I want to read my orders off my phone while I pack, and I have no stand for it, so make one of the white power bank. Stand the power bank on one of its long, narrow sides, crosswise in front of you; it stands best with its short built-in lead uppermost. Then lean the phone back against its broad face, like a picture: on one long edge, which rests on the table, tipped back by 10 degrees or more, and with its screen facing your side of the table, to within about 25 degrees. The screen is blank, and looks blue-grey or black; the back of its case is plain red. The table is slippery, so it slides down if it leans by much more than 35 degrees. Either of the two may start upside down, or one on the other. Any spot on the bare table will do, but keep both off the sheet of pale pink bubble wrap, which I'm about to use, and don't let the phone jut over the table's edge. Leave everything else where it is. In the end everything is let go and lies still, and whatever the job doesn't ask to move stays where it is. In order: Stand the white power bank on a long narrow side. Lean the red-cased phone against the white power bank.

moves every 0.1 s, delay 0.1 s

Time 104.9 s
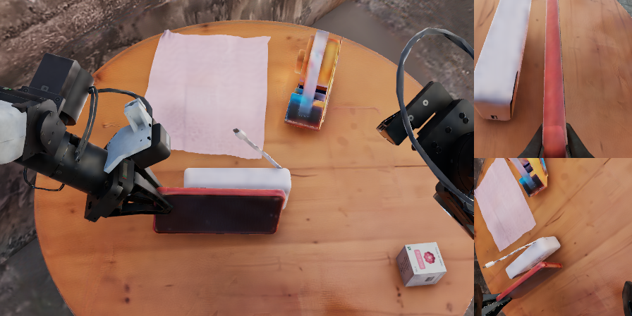C555 R555619336478579557570554453098 L490659342581558492509474404012

L502492491493502494490
L502492491492501494490
R500498500 L502492491492501494490
L502492491492501494490
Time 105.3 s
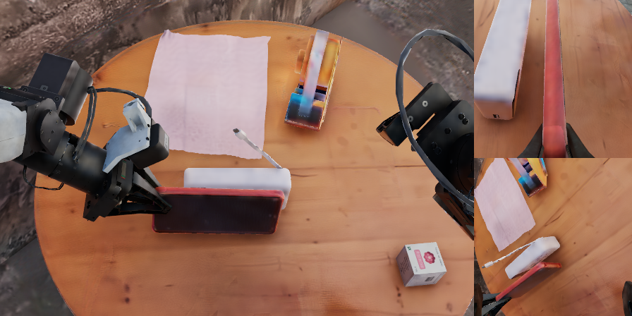C555 R555619337478579557570554453098 L489659342581558491507475404012

L502493492493501495490
L501495494495501496490
L501497496496500497490
L500499498
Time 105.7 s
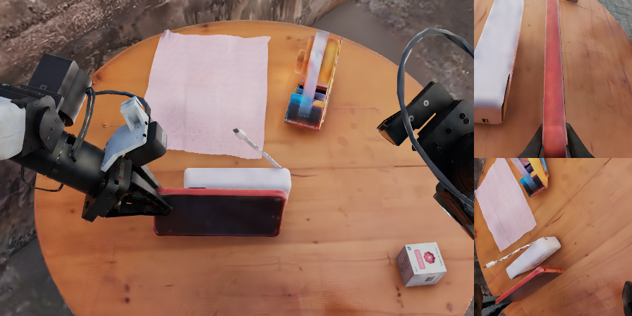C555 R555619336478579558570554453098 L490657341583554487506469405012

hold
hold
hold
hold
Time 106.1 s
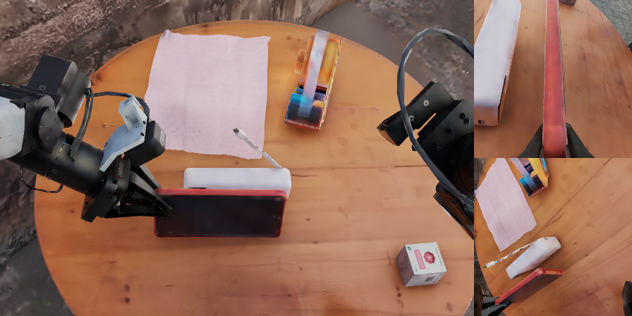C555 R555619336478579558570554453098 L490657340584553486505468405012

L501505506
L502508513500501501490
L503511517
L502510516
L501508510
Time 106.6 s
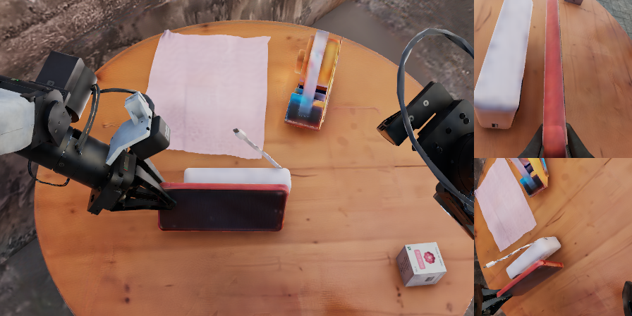C555 R555619336478579558570554453098 L491660344584553486505467406012

L500504507
L500504505
L500506504
L500506503
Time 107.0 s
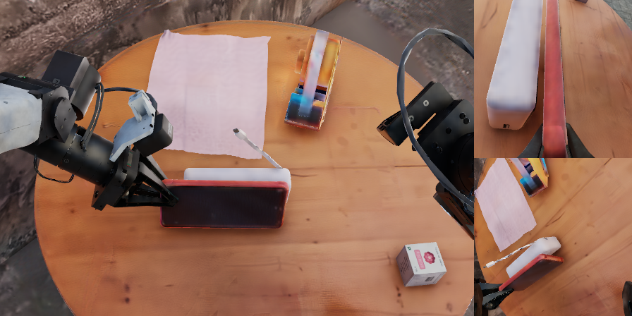C555 R555619336478579558570554453098 L491662347583553485505466406012

L500508502
L500508503
L500506504503501500490
L500504504503501500490
